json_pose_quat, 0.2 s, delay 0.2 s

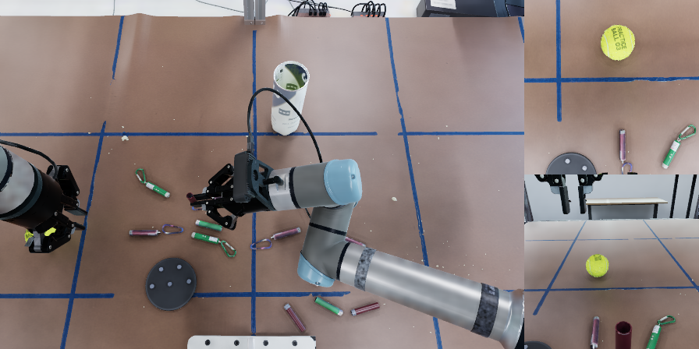R 381 104 130, 1 90 -43, 100 -2 0, 12. L 321 287 231, 0 0 -100, 100 -2 0, 22. Camera 186 -20 795, 35 -1 -94, -2 -100 1
{"right": {"position": [0.381, 0.104, 0.130], "rotation": [0.376, -0.604, -0.591, -0.380], "gripper": 0.012}, "left": {"position": [0.321, 0.287, 0.231], "rotation": [0.000, 0.714, 0.700, 0.000], "gripper": 0.022}}

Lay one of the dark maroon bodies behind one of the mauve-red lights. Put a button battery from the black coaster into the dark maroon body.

{"right": {"position": [0.388, 0.175, 0.089], "rotation": [0.361, -0.755, -0.485, -0.253], "gripper": 0.000}, "left": {"gripper": 0.023}}
